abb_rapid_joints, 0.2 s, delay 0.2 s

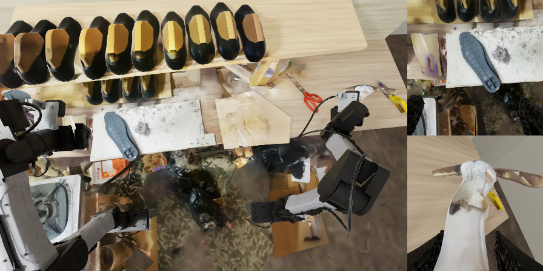R joints -35 102 51 26 18 -38, 371 -633 136, 53 -75 -39, -40 -63 67, 47. L joints 13 76 99 -84 6 11, 273 353 316, 49 0 -87, -1 -100 -1, 94. Camera 67 -20 878, 30 -2 -96, -6 -100 0
T_ROB_R: MoveAbsJ [-34.7,101.6,51.4,26.1,17.8,-38.1], vmax, fine, tool0;
T_ROB_R: g_MoveTo 47.2;
T_ROB_L: MoveAbsJ [12.6,75.9,99.3,-84.2,6.5,11.3], vmax, fine, tool0;
T_ROB_L: g_MoveTo 94.0;

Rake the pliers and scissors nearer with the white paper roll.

T_ROB_R: MoveAbsJ [-39.7,111.8,63.5,26.4,15.3,-39.5], vmax, fine, tool0;
T_ROB_R: g_MoveTo 4.9;
